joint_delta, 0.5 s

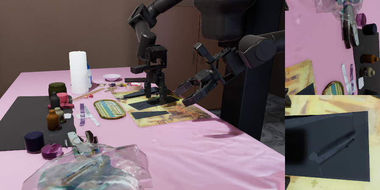R joints -55 -38 99 -108 -128 24 -68, 246 -83 1, 0 0 -100, 29 -96 0, 105. L joints 58 17 3 -143 12 26 2, 268 220 112, 80 -14 -59, -17 -99 1, 108. Camera 619 1014 407, -26 -92 -30, -96 27 0

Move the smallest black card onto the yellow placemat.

R488482493466480499479502
